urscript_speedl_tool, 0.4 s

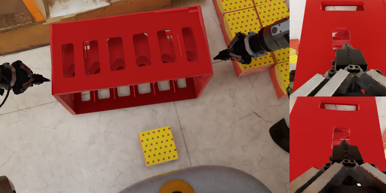R 215 1046 369, -63 78 -2, 13 7 -99, 0. L -289 1044 300, 60 79 15, -14 -8 99, 0. Camera 1227, 0 97 23, 100 0 0

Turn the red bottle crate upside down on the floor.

speedl(in_tool([-0.013, -0.009, 0.089, -0.01, -0.01, -0.01]), a=5) # right
rq_move(255) # right
speedl(in_tool([-0.009, -0.003, 0.085, 0.01, 0.03, -0.03]), a=5) # left
rq_move(255) # left
